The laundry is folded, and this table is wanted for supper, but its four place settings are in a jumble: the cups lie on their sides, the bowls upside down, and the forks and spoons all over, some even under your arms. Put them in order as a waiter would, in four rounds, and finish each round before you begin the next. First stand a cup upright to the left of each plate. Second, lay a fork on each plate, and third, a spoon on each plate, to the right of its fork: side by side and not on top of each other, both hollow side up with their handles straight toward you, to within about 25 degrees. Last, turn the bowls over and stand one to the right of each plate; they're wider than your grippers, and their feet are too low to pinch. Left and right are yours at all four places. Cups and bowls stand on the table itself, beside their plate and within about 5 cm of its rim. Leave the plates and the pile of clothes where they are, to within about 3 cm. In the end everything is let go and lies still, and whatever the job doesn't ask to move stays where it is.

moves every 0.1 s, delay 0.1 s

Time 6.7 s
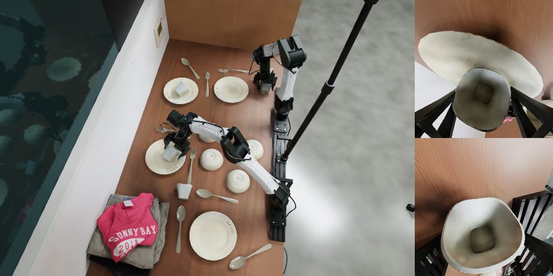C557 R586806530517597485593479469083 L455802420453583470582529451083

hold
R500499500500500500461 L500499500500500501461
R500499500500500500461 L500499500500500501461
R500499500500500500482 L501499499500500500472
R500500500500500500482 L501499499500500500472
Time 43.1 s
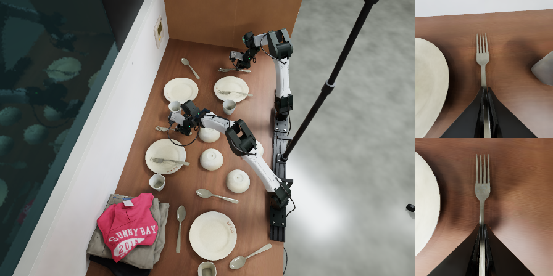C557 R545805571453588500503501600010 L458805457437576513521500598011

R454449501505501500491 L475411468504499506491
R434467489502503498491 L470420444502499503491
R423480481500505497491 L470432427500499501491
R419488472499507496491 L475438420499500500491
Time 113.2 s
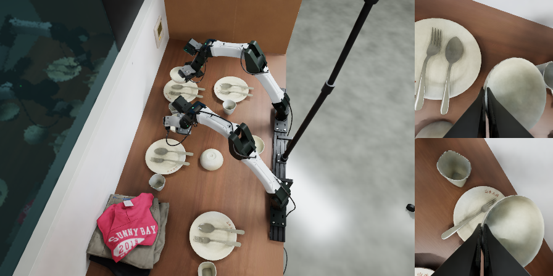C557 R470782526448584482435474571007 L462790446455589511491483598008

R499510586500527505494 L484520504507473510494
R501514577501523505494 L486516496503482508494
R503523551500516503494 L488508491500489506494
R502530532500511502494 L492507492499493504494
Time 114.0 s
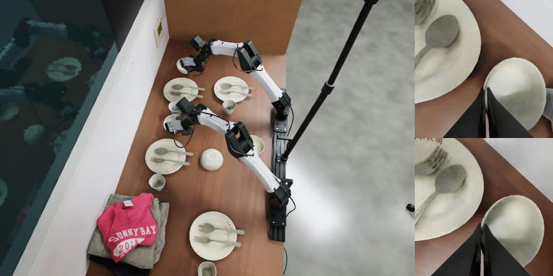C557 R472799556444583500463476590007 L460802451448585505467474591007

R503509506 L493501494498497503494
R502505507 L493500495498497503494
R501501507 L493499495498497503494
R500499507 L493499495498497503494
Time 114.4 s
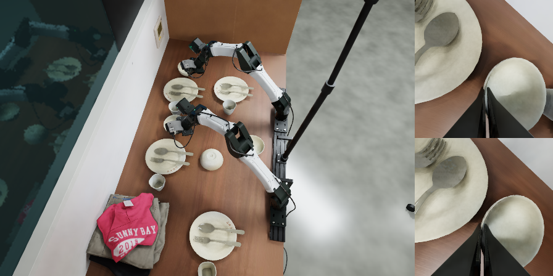C557 R473803556446584499463477590007 L460803450448585505467475591007

R500498507 L493497496499497503494
R500499506 L494496497499498503494
R500498505 L495496499
R501499504 L497497500
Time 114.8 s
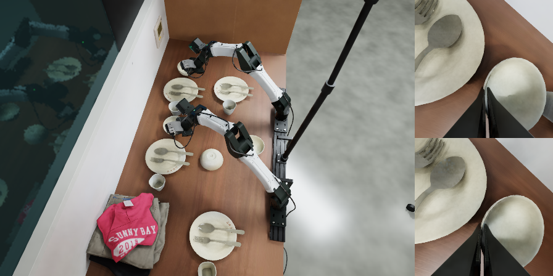C557 R472803556445584500464476590007 L460803449447585502465476591007

R501499503 L498497501
R501499503 L499497501
R501498503 L499497501
R501498502 L499497501
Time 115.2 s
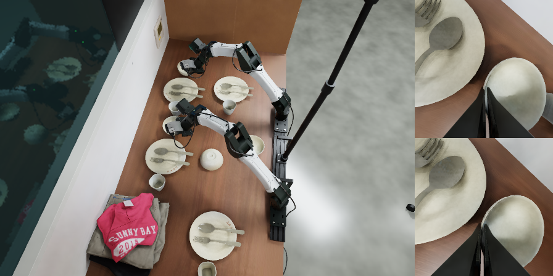C557 R472803557445583500464476590007 L459803449446584502465476591007

R500498501 L499497501
L499497501
L499498501
L499497501
L500498501
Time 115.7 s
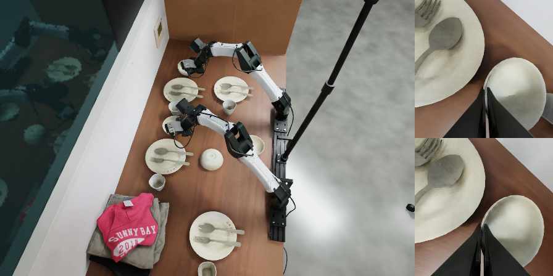C557 R472803557445583501464476590007 L459803449446584502465476591007

L500498501
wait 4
R500498500500499500522 L500499500500500500522
R500498500500499500522 L500499500500500500522
R499494501501499500516 L501495500501500500515
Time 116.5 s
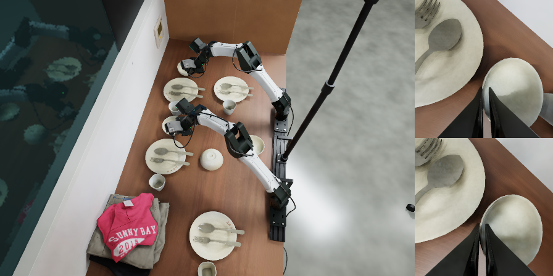C557 R472803557445583501464476590019 L459802450445584503465474590020

R499490501501500501500 L502495499
R501475501502500502500 L505480499501500500500
R504462500502500503500 L507464499502500501500
R505454489500499502500 L512454490499506500500
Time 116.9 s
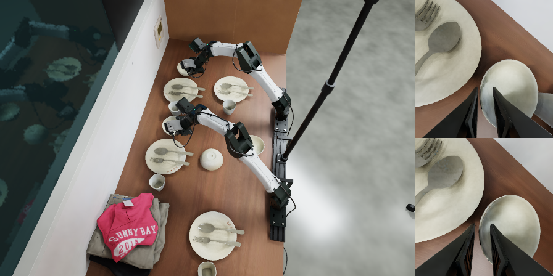C557 R472802557445584500464476590027 L459801450445584503465475590028

R505448479498498503500 L514443483496511499500
R499461456491496501473 L522448467489526495540
R495478435484495498473 L528464454482538490540
R491498410477493494491 L536484439477551487539
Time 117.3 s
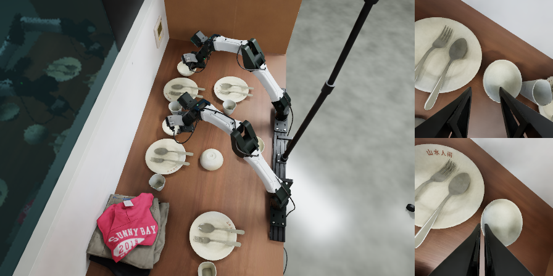C557 R474789552445583498464478591005 L463785444446584506477479595058

R490507396474492492500 L542495432475559485522
R496506393472493491500 L555500435478567486510
R501500395472495490500 L562499440482571487500
R508495398472497488500 L572502445488574489500
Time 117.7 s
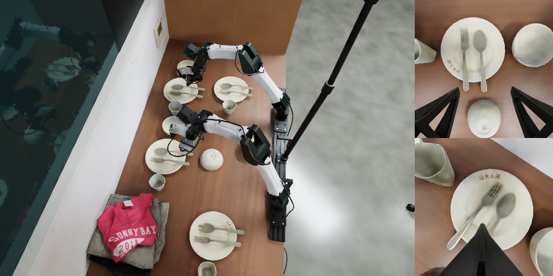C557 R472794522456586473455505589000 L475782420463593507526503596088

R512491398473497486500 L576505449492575491500
R519489398473497483500 L577516459497571493500
R524488399474498481500 L574524468500566494500
R531486401475498479500 L560532484503553495500
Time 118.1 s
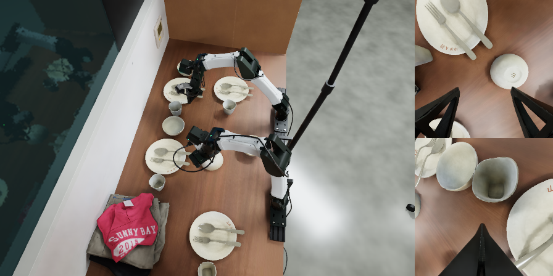C557 R476795491473582451455534582000 L495783401480597516580506559088

R536484403476499477500 L547536494504541495500
R541482407477499474500 L531531502504526495500
R545482409479500472500 L524525503503515494500
R542490420482500474500 L516515503503508495500
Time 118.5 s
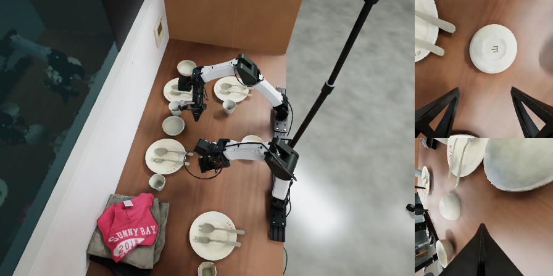C557 R487794461496574433466562571000 L506792398489597522596504526088

R540498430485501475500 L517514501502505494500
R531506449489502480500 L517514500501504494500
R523511464492502485500 L517514500501503494500
R513509479494502491500 L517513500501503493500
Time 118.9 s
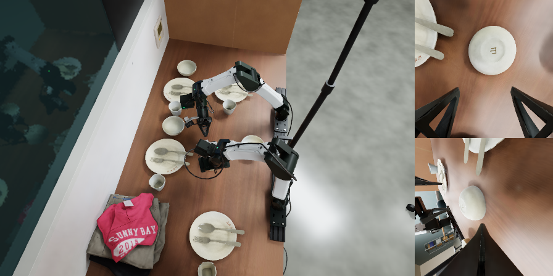C557 R499796441513565425481575563000 L506793399489597523597505523088

R509506487496501493500 L517513500501503493500
R508504491497501495500 L513509500501502494500
R507504492497500495500 L510507500501501496500
R508504492497500496500 L506504500
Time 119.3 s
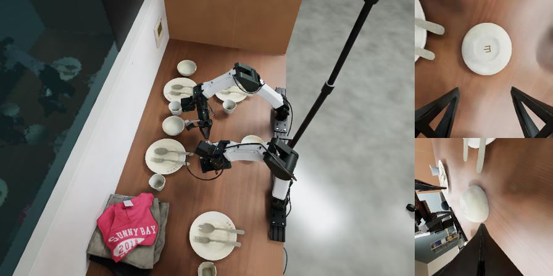C557 R499797438513564424485577562000 L508795399493597525598502521088

R507503492497499496500 L504502500
R508503492497499496500
R506503493497499497500
R505504496498499497500
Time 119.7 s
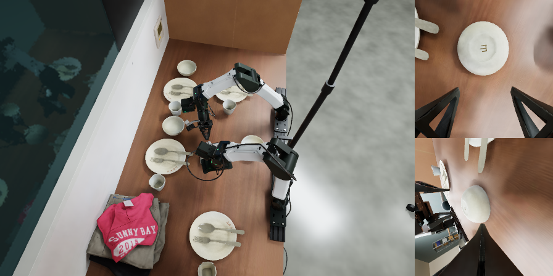C557 R500797437514562423485578561000 L510796399495597525598500521088

R503504498
R503504500
R502503500
hold
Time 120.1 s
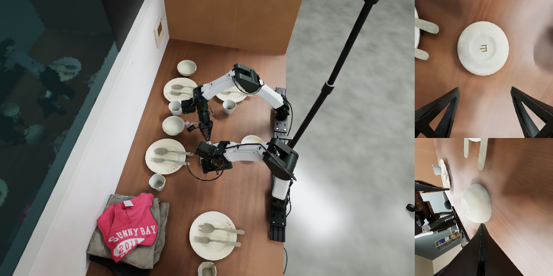C557 R501798436516561422487579560000 L510796399495597525598500521088

hold
R501505498 L499505501
R501509496 L498510503
R502518491 L497520506
R501525487 L496527509
R502525487 L498529510
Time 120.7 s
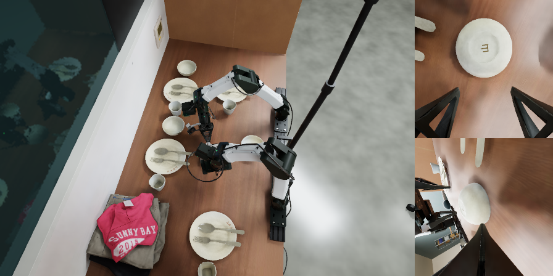C557 R502801435516561422485579559000 L509800400495597525598500521088

R503523489 L500527511
R501514494500502498500 L499518508
R500508497 L499511505
R498503499 L498505504
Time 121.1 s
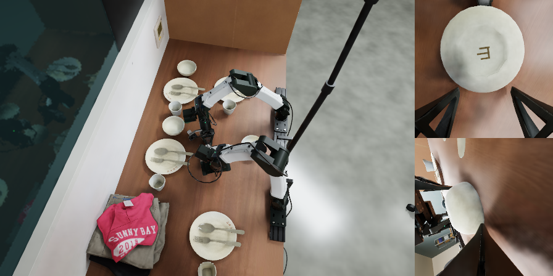C557 R503808431518561423486579559000 L509808402496597525598499521088

R497501499 L498502503
R497500499 L498501503
R497501499 L498501502
R497501500 L498501502
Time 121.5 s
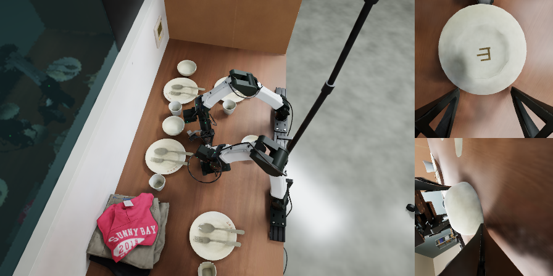C557 R503809431518561422487580559000 L509808402496597525598499521088

R497501500 L498501502
L499501502
hold
hold
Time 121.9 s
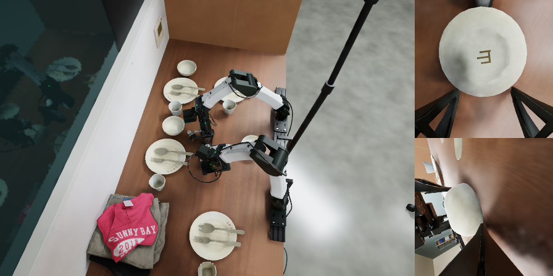C557 R503809431517561422487579559000 L509809403495597525598499521088

hold
hold
R499500499501501501500 L499502507500501499500
R498500498 L499503515501503498500
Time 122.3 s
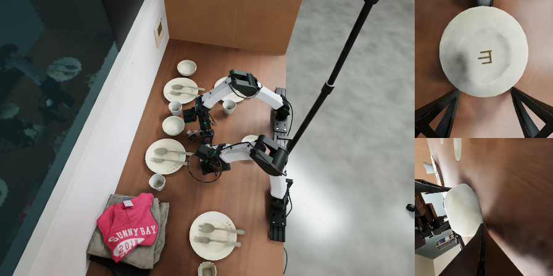C557 R502809431516561422487579559000 L509809403495597525598499522088

R500499498 L499499523505504498500
R499498498 L500495528510504497500
R500498497 L503492534513506497500
R500498496 L504489543517508496500
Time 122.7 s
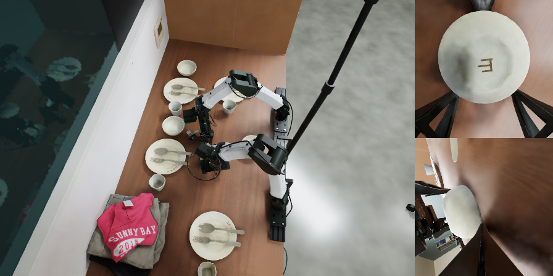C557 R502809431516561422489579560000 L508809405495597524598499521088

R500498496 L502483545518508497500
R501498495 L501477545519509498500
R502498494 L499468547521509500500
R502498493 L497459551524509502500
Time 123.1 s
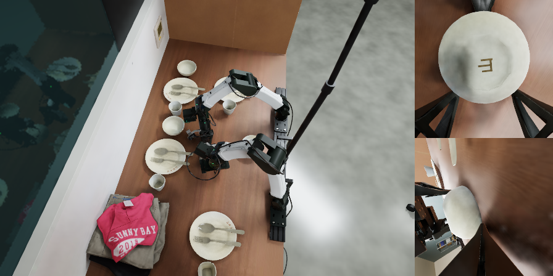C557 R502809432515561422490579560000 L508809405495597524598499522088

R502498493 L495450553525510503500
R502498493 L494440556527510505500
R503498493 L495437554526510505500
R503498492 L496436552525510505500
R504498491 L497437551525510505500
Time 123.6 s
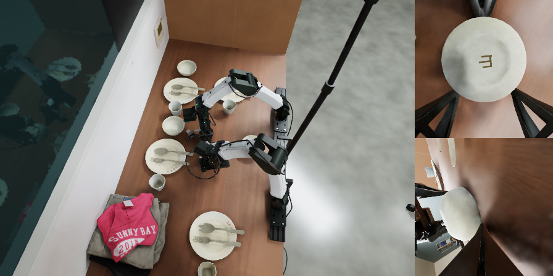C557 R501809432514561422490579560000 L508806407496597526598498522089

R504498491 L498441550524510504500
R504498491 L499448548523509504500
R504498491 L499454546522509503500
R504498491 L500458544521509503500
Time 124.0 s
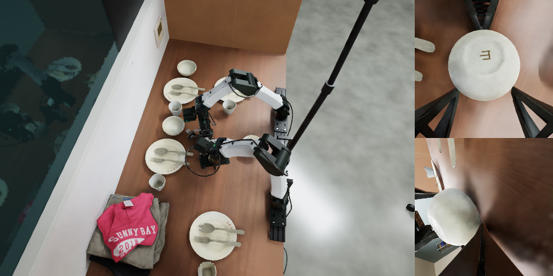C557 R501809432514561422490579560000 L507801408495596529598499521089

R504498490 L500460544521509503500
R504498491 L500461543521509503500
R504498490 L500461543521509503500
R504498490 L500461543521509503500
R504498491 L500461543521509503500
R504498491 L501454548523509503500
R504498491 L501447554526510503500
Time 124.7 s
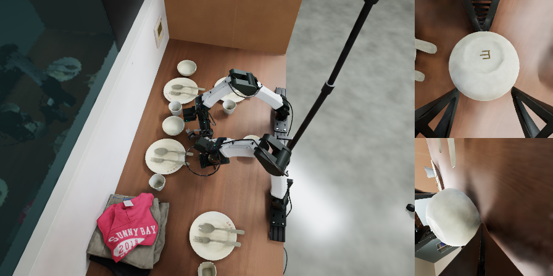C557 R501809432514561422490579560000 L507800409495595529598499521089

R504498491 L500447556525509502500
R504498491501497501500 L500450556523508502500
R505498491500497501500 L500456555521507501500
R505498490500497501500 L500463552518507500500
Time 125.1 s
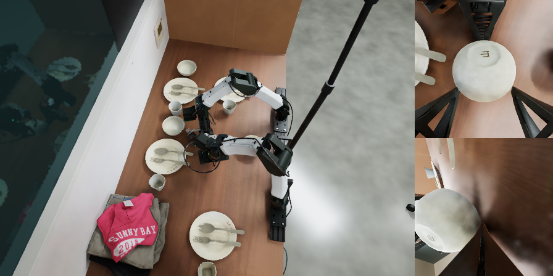C557 R501809433513561422490579560000 L506794413493594534598499521090

R505498490500497501500 L499469549516506499500
R505498490500497501500 L499478543512504498500
R505498491500497500500 L498489531507502497500
R505498492500497500500 L496495523502500497500
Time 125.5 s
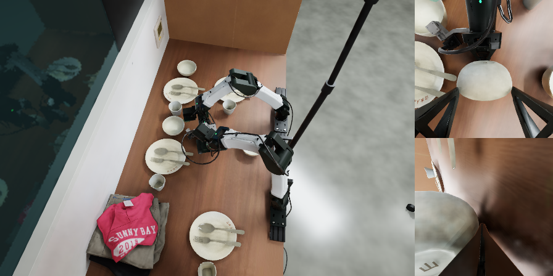C557 R501809433513561422490579560000 L503786424491590543598501518090

R504498496 L495497521501499498500
R499498504 L493495519
R493498519 L489487519501498502500
R490498525 L487484521501498503500
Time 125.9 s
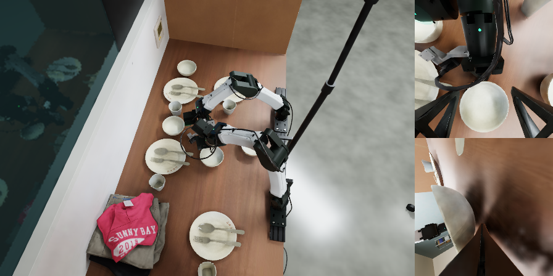C557 R504809428518561423487579560000 L503787430494590543598498518089

R488498523500503503500 L491487515
R485499521500503504500 L494490509
R486499519501503503500 L495491503
R486499518501503503500 L494490503
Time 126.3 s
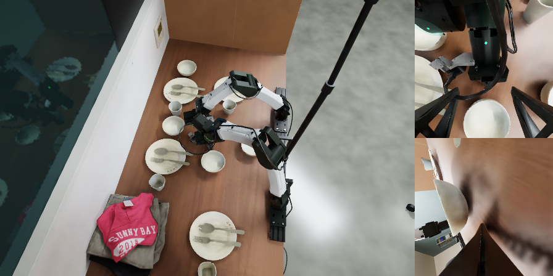C557 R505809429519561423487580559000 L501786434493590543598499519089

R486499518501504502500 L495490503
R486499518501504502500 L495490504
R489500515501503502500 L496492503
R494501509 L498495501
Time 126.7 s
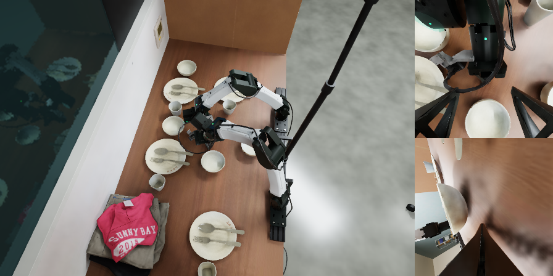C557 R502808432516561422487579559000 L500785434492590543598500520089

R499502503 L499498500
hold
hold
hold
